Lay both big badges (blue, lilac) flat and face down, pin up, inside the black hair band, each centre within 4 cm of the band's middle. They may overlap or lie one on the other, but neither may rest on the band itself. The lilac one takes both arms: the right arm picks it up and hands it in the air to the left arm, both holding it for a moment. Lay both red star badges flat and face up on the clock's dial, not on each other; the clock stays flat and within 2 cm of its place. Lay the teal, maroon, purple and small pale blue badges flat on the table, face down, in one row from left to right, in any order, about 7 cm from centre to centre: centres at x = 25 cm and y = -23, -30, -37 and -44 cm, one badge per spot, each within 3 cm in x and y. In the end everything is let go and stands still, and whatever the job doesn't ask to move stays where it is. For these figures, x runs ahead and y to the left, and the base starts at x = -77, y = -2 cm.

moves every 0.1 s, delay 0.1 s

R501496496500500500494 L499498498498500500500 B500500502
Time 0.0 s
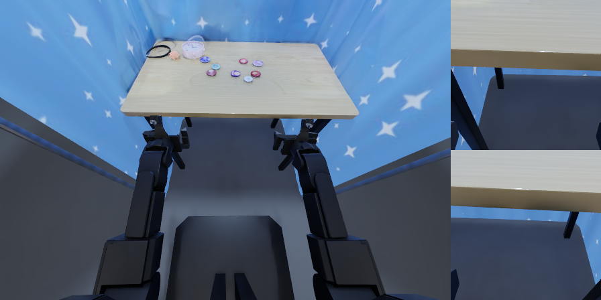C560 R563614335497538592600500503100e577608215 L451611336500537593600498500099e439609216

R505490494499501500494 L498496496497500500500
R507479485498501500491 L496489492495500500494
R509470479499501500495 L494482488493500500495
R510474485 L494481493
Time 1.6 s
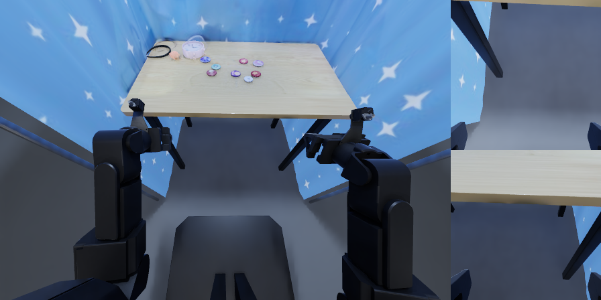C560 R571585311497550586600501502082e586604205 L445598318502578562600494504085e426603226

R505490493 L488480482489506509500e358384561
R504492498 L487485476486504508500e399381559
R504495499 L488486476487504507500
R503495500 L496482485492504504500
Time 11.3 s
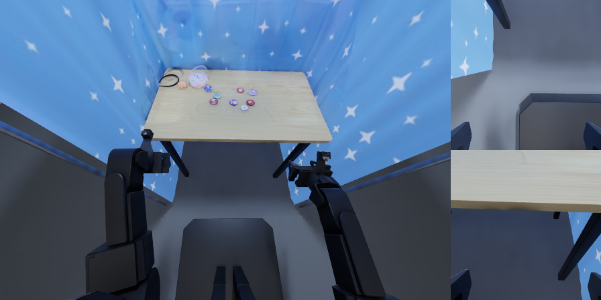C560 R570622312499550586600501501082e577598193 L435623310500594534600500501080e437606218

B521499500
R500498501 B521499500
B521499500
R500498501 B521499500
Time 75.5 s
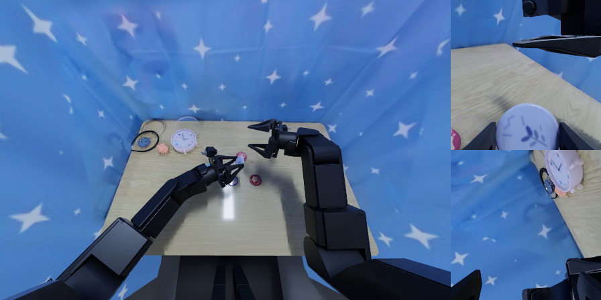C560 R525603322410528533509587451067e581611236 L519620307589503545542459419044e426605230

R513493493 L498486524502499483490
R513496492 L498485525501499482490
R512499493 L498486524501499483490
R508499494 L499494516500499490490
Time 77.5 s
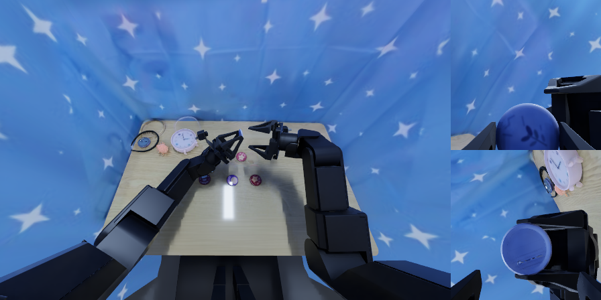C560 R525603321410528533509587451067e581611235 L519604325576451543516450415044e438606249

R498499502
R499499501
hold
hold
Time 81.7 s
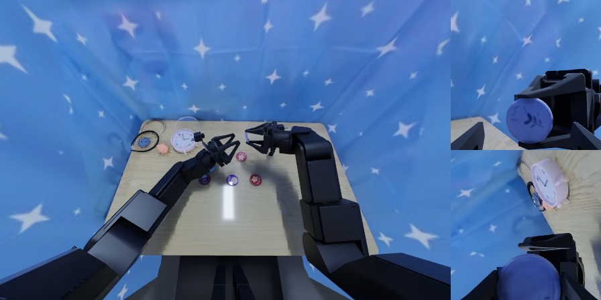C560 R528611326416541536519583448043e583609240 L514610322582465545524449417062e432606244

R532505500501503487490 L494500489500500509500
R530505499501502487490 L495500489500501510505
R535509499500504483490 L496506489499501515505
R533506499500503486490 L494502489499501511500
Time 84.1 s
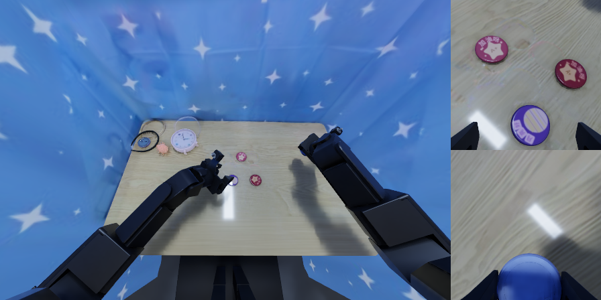C560 R590635325510590543568526431043e615594242 L507634300564564542564485425069e420603226

R536510497497504486490e504496499 L502503490499501509500
R537511497497505486490e501499499 L506503490499501508500
R536514497497505486490 L501508489498501513500
R527514496497504490490 L505503490498502507500
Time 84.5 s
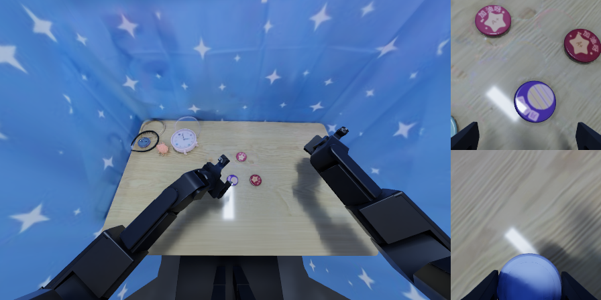C560 R602638326530586542568511427043e616593243 L505638297551576540566495425069e422604225

R521515497497503493490 L508502496500501504500
R520513500498502493490 L505506499500500506500
R517513499498502495490 L507506498499501504500
R514510500498502497490e493505497 L507508503
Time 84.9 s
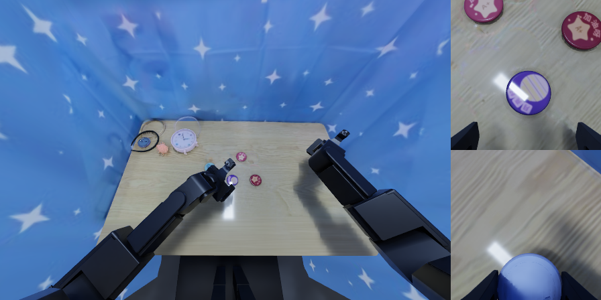C560 R610643326541583539566502425043e614594243 L508641294545581538566499425069e426606226

R511509501e492505497 L504510507
R509512498 L506509509500500502500
R508509496 L504504509
R507506496 L504502509
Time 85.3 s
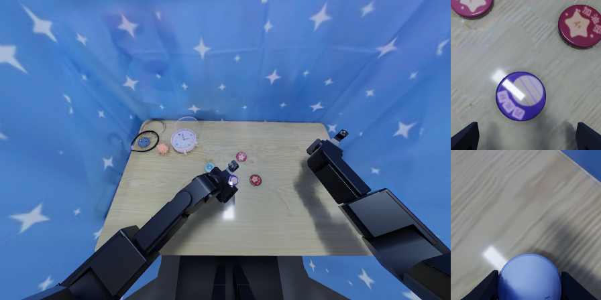C560 R612645327543582539566501425043e612596243 L510644295544582537566498425069e428607227

R505506496 L502503508
R505506497 L504504509
R505506496 L504502509
R505505496 L503501509
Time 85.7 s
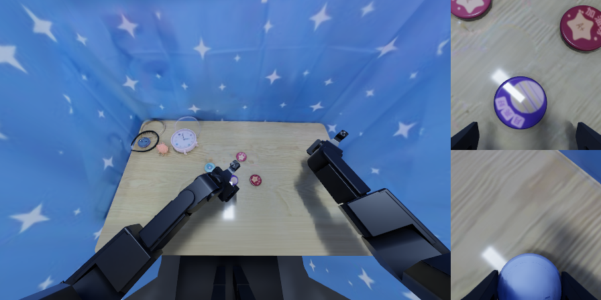C560 R612646328543582539566501425043e612596243 L511646296544582537566498425069e429607228

R504504496 L503501508
R504504496 L502500508
R504503496 L501499506
R504503496 L500497506
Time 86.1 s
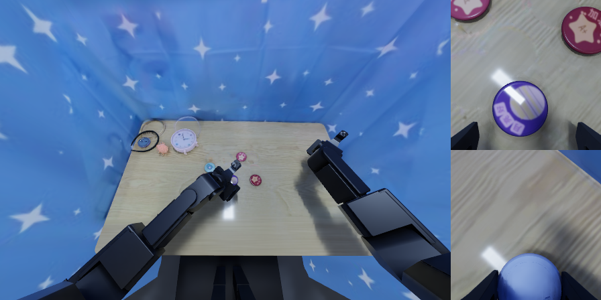C560 R613646328543582538566501425043e612596243 L512647296544582537566498425069e430608228

R504502497 L500497506
R503501498 L500497506
R502500498 L500497506
L500498505
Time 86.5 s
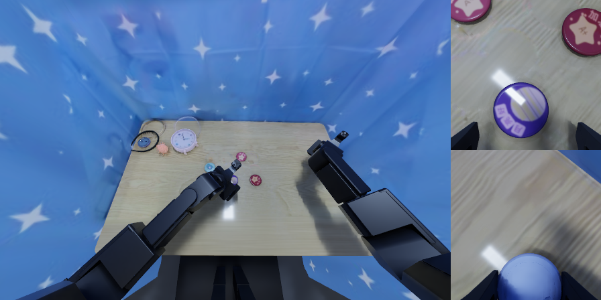C560 R613647327543582538566501424043e612596243 L512647297544582537566499425069e430608229

L500499502
hold
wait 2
R501501500 L500501501
R502503501500500499490 L501503502
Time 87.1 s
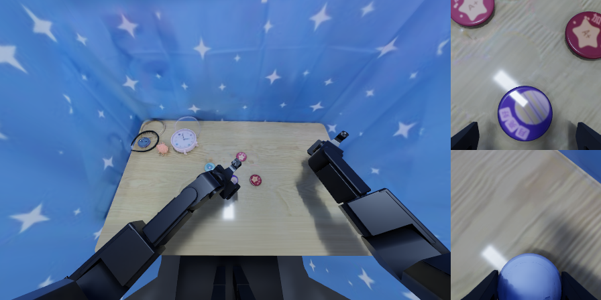C560 R613647328542582538566501424043e612596243 L512647298543582538566500425069e431607230

R504507502 L502508503
R505511503 L504510504
R503513504 L505512504
R501513504 L505512504
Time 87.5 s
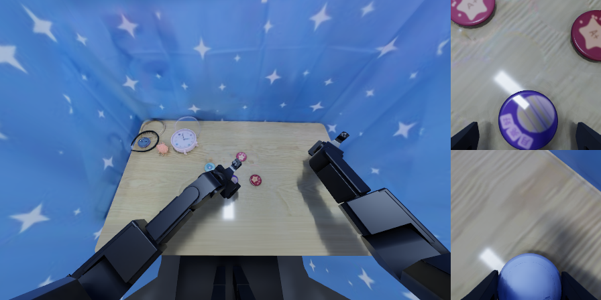C560 R616650328544582538566500425043e612596243 L513650300543582538566500425069e432608231

R500511503 L503511503
R499507503 L502509502500501501500
R497505504 L501507500
R496504504 L501504500
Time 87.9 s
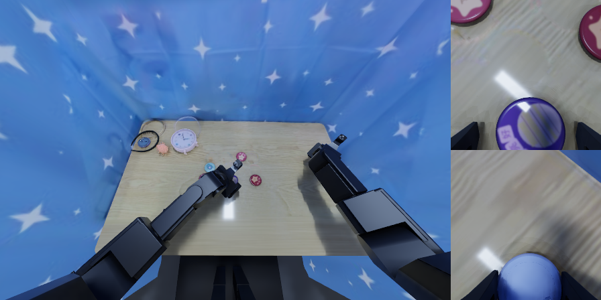C560 R617654328544582537565499424043e610597243 L513654300543582538565501424069e433608232

R496503504 L501503500
R496501504 L501502500
R496500504
R495499504
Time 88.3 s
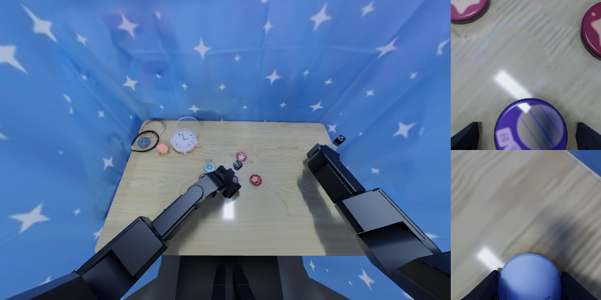C560 R617655328544582537565499424043e610597243 L514655301543582538565501424069e433608232

R496499504501500500514 L501501499500500500460
R496499504501500500513 L501501499500500500460
R496499504501500501512 L499501500499499500460
R498499503 L498501500499499500460
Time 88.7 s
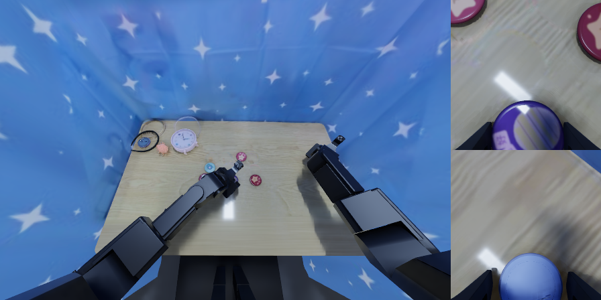C560 R617655328544582537565499424053e609598243 L514655300544582538565501424050e433608233

R499499501 L499501500500499500460
L499501499500500500460
L499501499
R500495500 L498498499
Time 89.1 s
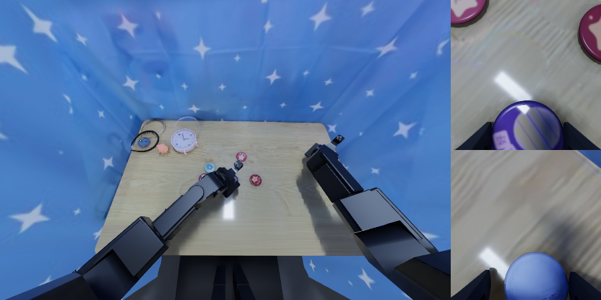C560 R616655329543582537565500424054e609598243 L514655301543582538565501424050e433608233

R500493500 L499495499
R497485501500499501500 L500488499500500499490
R495478501501498502500 L501481501500500497490
R490470503503496505500 L502474504502500492490
R488465502504496507500 L502468507504500489490
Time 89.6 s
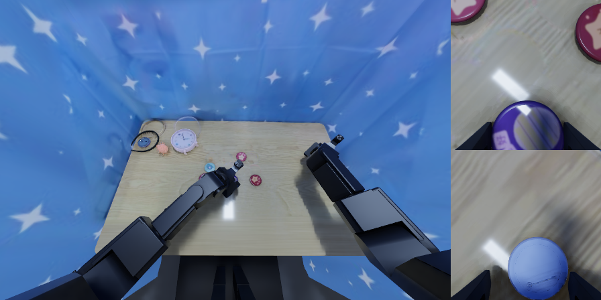C560 R613652328538585536565503424054e610597243 L515653300545582536565498424050e433608232

R479468499504495511505 L499470509504500486490
R471471498504494515505 L500472510505500484490
R482481495503495509500 L497482507503500490490
R486482493503496508500 L498482506503500489490
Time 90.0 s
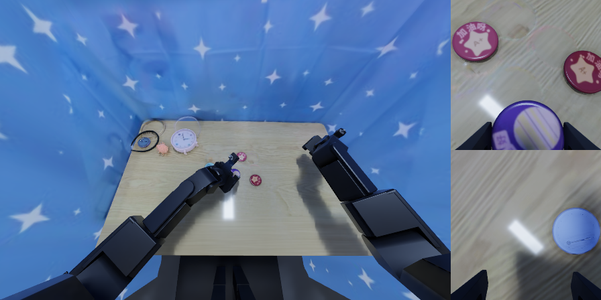C560 R602643329520589540567517428058e612596242 L515645304558571540564490424050e430607232

R479481491501496513500 L502478508504500484490
R483482493502496510500 L497484507503499489490
R483480495503496510500e500501489 L496486507502500490490
R476481491502495514500 L499483507502500485490
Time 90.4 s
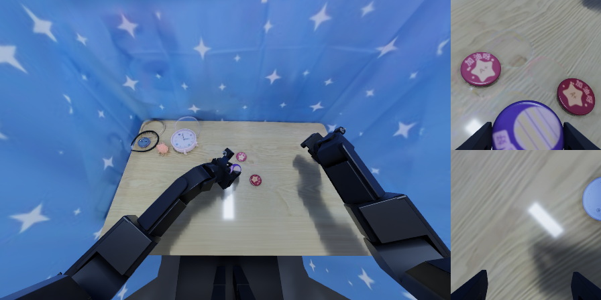C560 R594636328502591542566530431058e613596240 L517637306572556542561480423050e428606231

R480485493503497510500 L496488508502499490490e497498497
R474485494503496511506 L495488509502499490490
R467483492502495516506 L499483510503500485490
R475485492502496511500 L498487507502500489490
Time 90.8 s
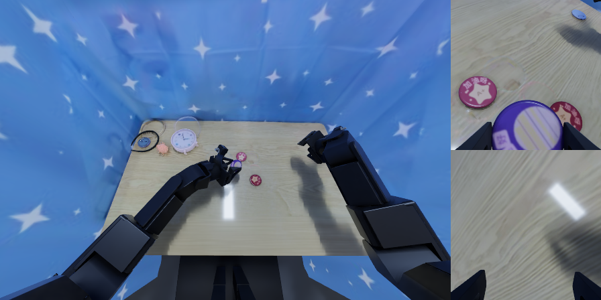C560 R586631326486589543563542435062e612597237 L517633309580542544557473422050e427606231

R475484493502496511500 L496488510502499490490
R470483491502495515500 L498480512504499485490
R476486493502497512500 L497485511503499490490
R475486492502497512500 L497486512502499490490
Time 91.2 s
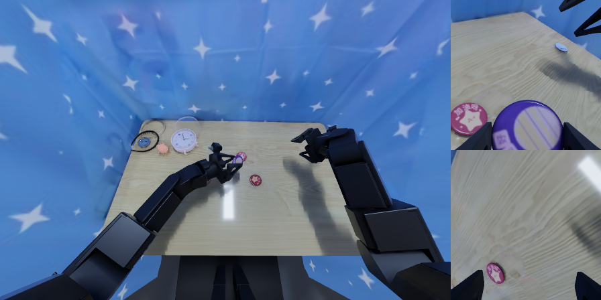C560 R575625325467584544557554439064e609599236 L518628311586526545552466422050e427606232

R470483492502495515500 L500480511503500484490
R476485492502496511500 L499485511503500489490
R476485492502497511505 L499485512503499489490
R472483491502496515505 L502478511504499484490
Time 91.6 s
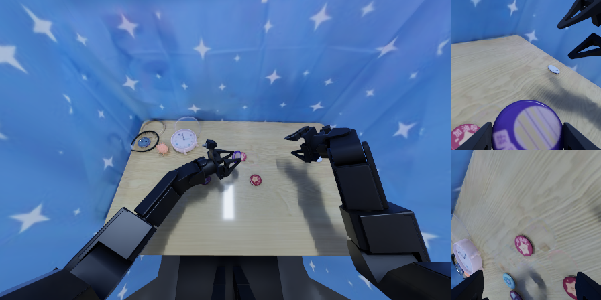C560 R566620324451576543549565442065e604602235 L517624314589511545546460420050e427606234

R475486492502497512500 L502484510502499488490
R476486492501497511500 L501484511502500488490
R473482491502496514500 L501479511503500484490
R477485493502497511500 L501484512502499489490
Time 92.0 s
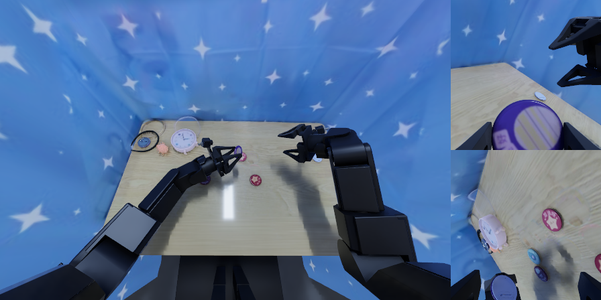C560 R554613322434563541537575445068e598605234 L518618317589489545536455418050e429606237

R475486492502497512500e489504494 L501483511502499488490
R473483491502496515500e489504494 L500479510503500484490
R480488491501497510500 L501485511502499488490
R476487492501497511505 L501483512503499488490e515502510
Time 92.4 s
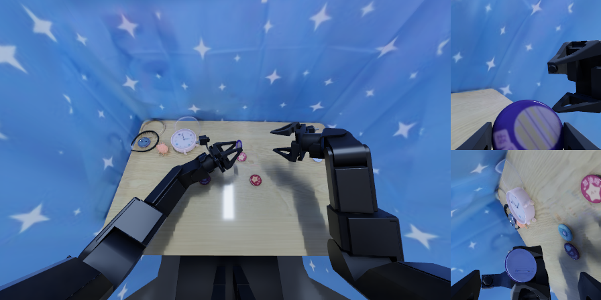C560 R545608321422549539525582448068e592608234 L518613320585474545529451417050e433607241

R473484491502496514505 L500480510504500485490
R477486493502497511500 L502486511502499490490
R480492494501498508500 L502488510502499492490
R482494495501498507500e493501497 L499486506502500490490
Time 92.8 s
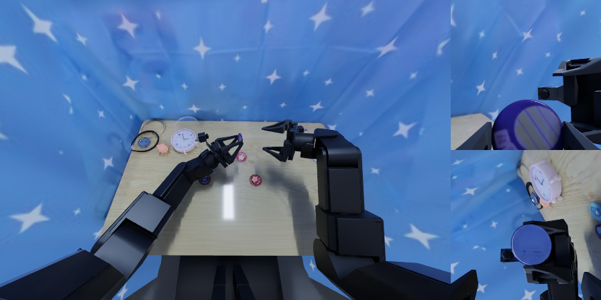C560 R537603320414537536515585450073e586610234 L518608323580460544521450416050e437607244

R482495496500498507500e494501497 L501490506502500493490
R488502497 L501490506502499496490
R486504499499499501500 L501491503502500497490
R484504500500498502500 L500491502502500497490
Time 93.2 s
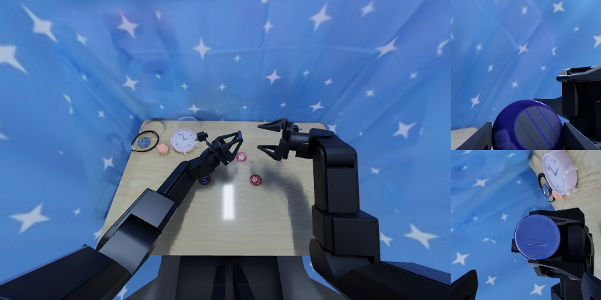C560 R531601320411530535509587451073e583610234 L518606324576453544517449416050e439607247

R490505500 L501492503
R493506500 L501492502
R493505501 L500492502
R491504501 L500492502
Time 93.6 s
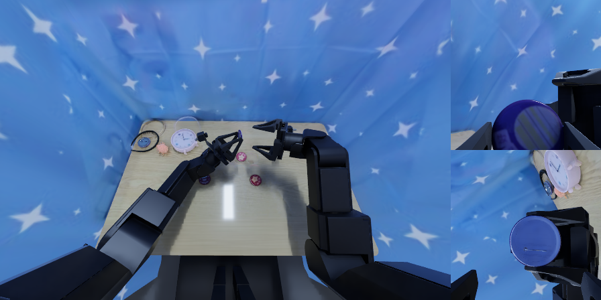C560 R528602320411528535509587451073e581611234 L518606324576452544517449416050e439607247

R492503502 L500492502
R494502502 L501493501
R494502502 L501495500
R496502501 L501497500
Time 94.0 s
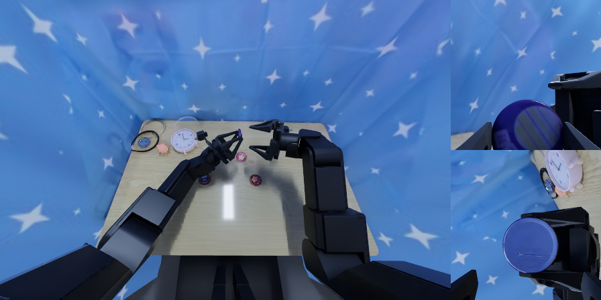C560 R526603321410528534508587451073e579611234 L518605325576452544517450415050e440607247

R497501500 L500497500
L500498500
L500498500
L500498500
L500498500
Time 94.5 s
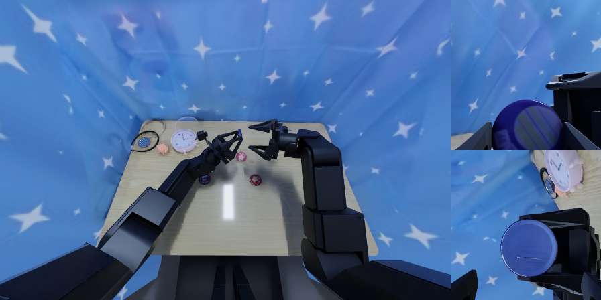C560 R525604321410528534508587451073e579611235 L518605325576451544517450415050e440607247

hold
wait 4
R498500501
R497500502
R492502505
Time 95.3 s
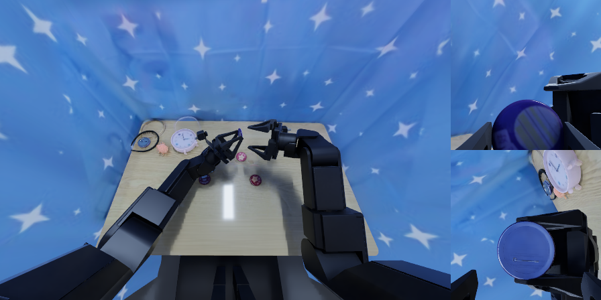C560 R524604321410529534509587451073e579611235 L518605325576451544517450415050e440607247

R489504507
R491504505
R493504504
R494504504
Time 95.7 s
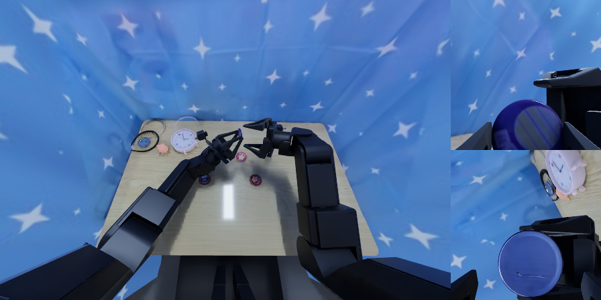C560 R521604323410528534509587452073e576611237 L518605325576451544517450415050e440607247

R492503504
R494502503
R495503503
R495503503
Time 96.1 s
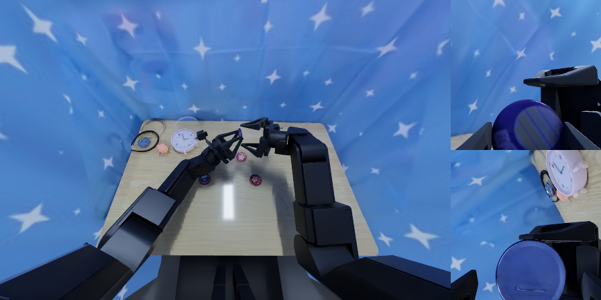C560 R519605325410528534509587451073e575611238 L518605325576451544517450415050e440607247

R495502502
R497501501
R499502501
R498502501
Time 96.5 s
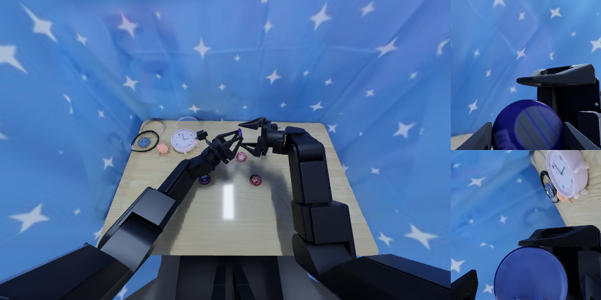C560 R517606325410528534509587451073e574611239 L518605325576451544517450415050e440607247

R497502501
R498501500
R499501500
R500501500499500500460
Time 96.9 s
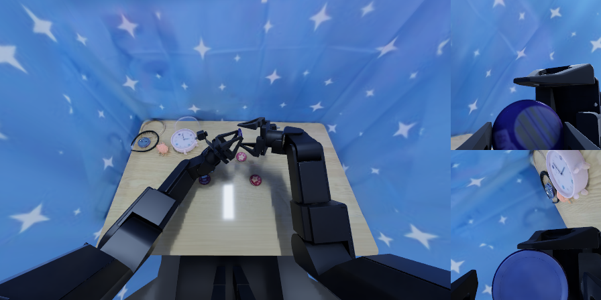C560 R517606325410528534509587451073e573611239 L518605325576451544517450415050e440607247

R500501500499500500460e505498501
R500500500499500500460e505498501
R501500499499500500460
R502500499500500500460
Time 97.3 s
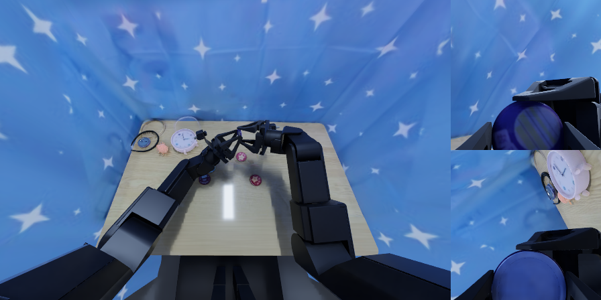C560 R516606326411528535508587451049e573611239 L518604326575451544517450415050e440607247

R502500499500500500460
hold
hold
hold
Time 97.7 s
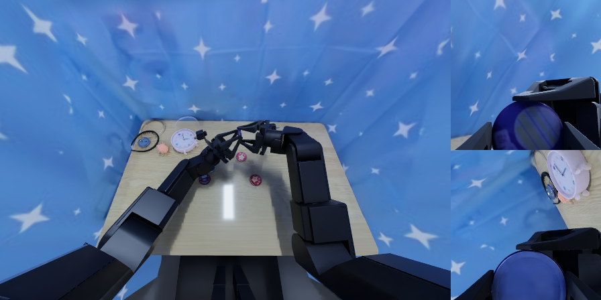C560 R516606326411528535508587451049e574611239 L518604325575451544517450415050e440607247

hold
hold
hold
L500500499500500499520
L500500499500500499520
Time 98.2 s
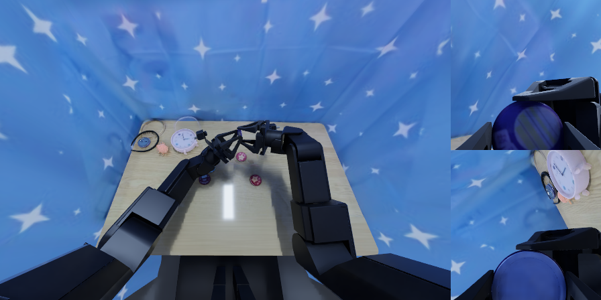C560 R516606326410528535508587451049e574611239 L518604325575451544517450415050e440607247

R502499501 L499500499500500500519
R503499501 L498501500
R509501501500500498490 L493502498499500502500
R514502501500500497490 L488503497498499503500
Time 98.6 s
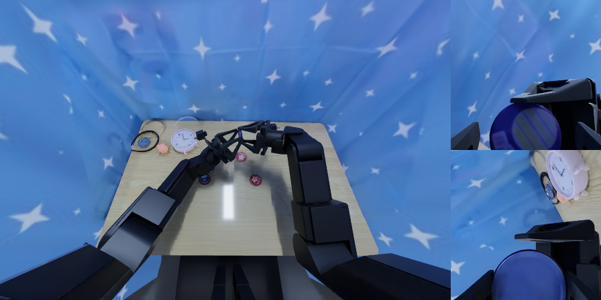C560 R517606326411529534509587451049e575611239 L518604325576451543517450415068e439607247

R523506502500502492490 L480505495497498506500
R527507502500503489490 L478511491495497509500
R532509502501503484490 L479515487494496513500
R533508501502503482490 L482514486493495515500
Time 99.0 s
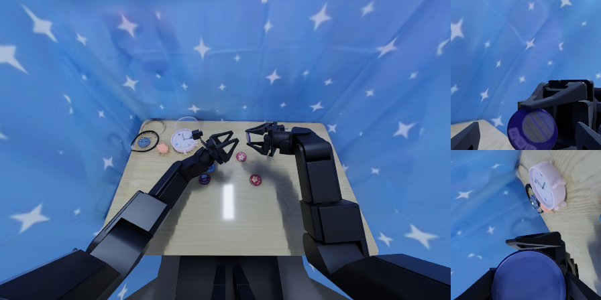C560 R528612326417542536520583449049e584609239 L513609324581466548527448419068e433606242

R531508500502503481490 L482510487494495515500
R530508500502503480490 L482509487494496515500
R529508499501503480490 L482509488493496516500
R529508499501502480490 L482509488494495516500
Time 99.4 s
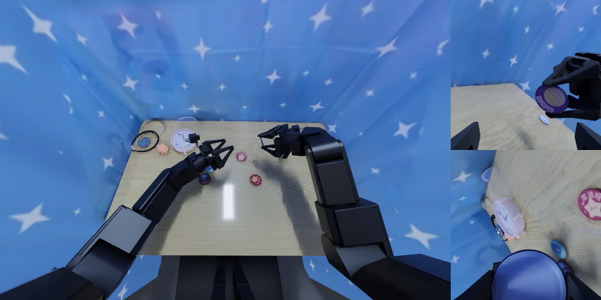C560 R540618325431561539537576447049e593606239 L508615321583489555542448426068e426605233

R529507501502502480490 L484509487494495516500
R529507502502502480490 L485511487494496517500
R529508501502502480490 L485510487494496517500
R529508501502502480490 L483511488494496517500e496498478
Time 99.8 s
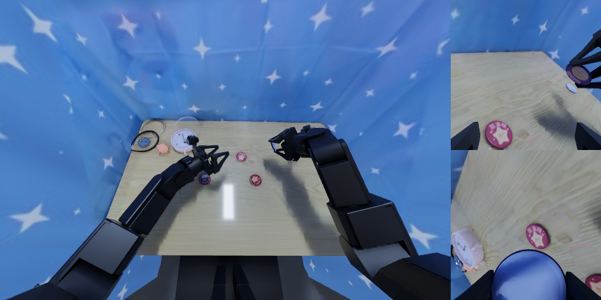C560 R555625325457580542557560444049e603601241 L502622317577520560562455436068e422604225

R529508500502503481490 L484510487494496517500e499499479
R529508501501503481490 L484511489493494516500
R529510501501502480490 L488509488494495516500
R530511502501502480490 L488510488494496516500
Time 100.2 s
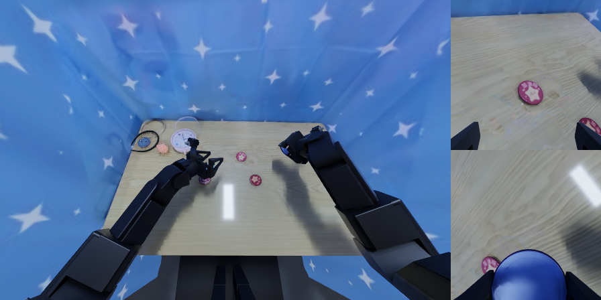C560 R566629324479587544567546442049e609598242 L496627315566543561575465443068e421604221

R532514500499504480490 L489511486493496515500
R533515500499504480490 L490513486493496516500
R532514502499503480490e501497505 L491513485493497516500
R534515501499504479490e499499503 L493512486492497516500
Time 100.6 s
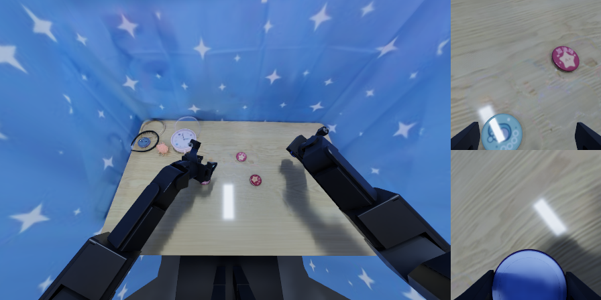C560 R579634324506589545575526439049e613595245 L489633312548564560585481452068e421604219

R528519499498504483490 L493513487493496515500
R525518499498503483490 L495512490494497513500
R517510501499502490490 L499507492496499506500
R514509504500501493490 L500507498498499504500
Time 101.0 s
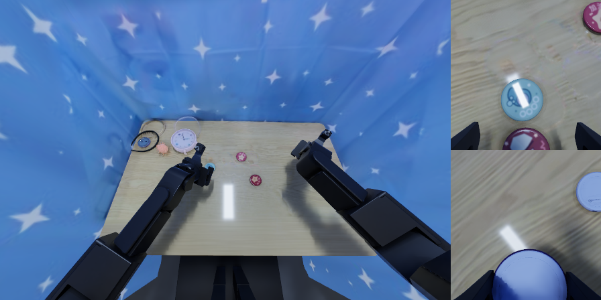C560 R591641323530585542576506435049e613595245 L486639307530578554590495457068e424605219

R515509506501501492490e491506497 L499511501497498506500
R512510503499502494490e490507496 L501509501497499505500
R503513501499503500490 L503510506
R495513500 L500511509
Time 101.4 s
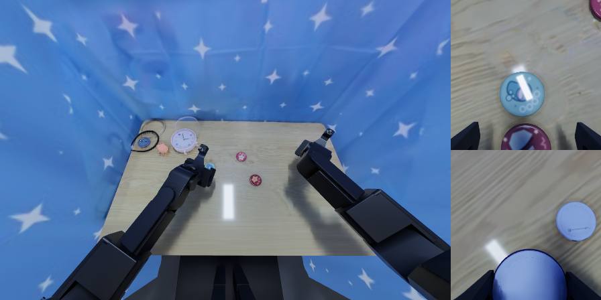C560 R597642326538581544576500435049e612595245 L486641308525581553591499458068e426606221

R497512499499501501490 L501512509
R496510498 L501508505
R494509498 L501507504
R493508498 L502507505
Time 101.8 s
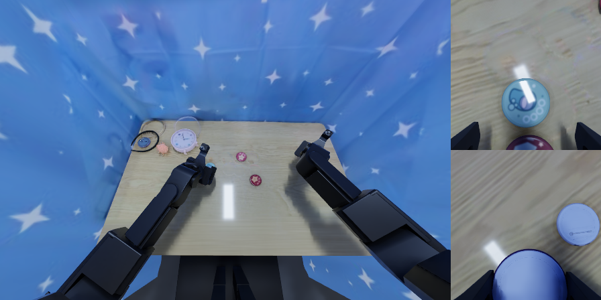C560 R598645327539581544575500434049e611596245 L486644310525581553591499459068e427606223

R493508498 L502507506
R493508498 L502506505
R493507497 L501506504
R492506497 L501506504
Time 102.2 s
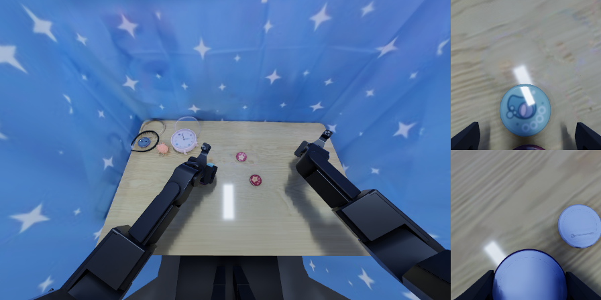C560 R598645327539581544575500434049e610597245 L487646312525581552591499459068e428607224

R492505497e490507496 L501505503
R492505497e490507496 L500503502
R493506497 L499502501
R495504498 L499502501
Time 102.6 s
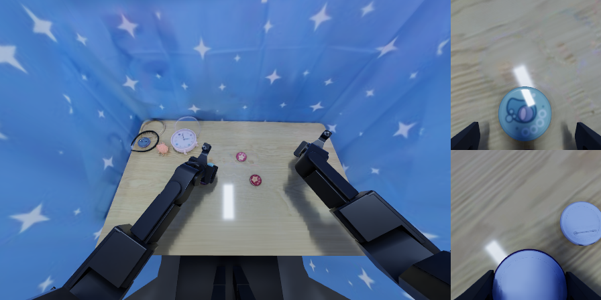C560 R597646327538581544575501434049e609598244 L487646312525582552591499459068e428607225

R498501499 L499501502
R498500499 L499501501
hold
hold
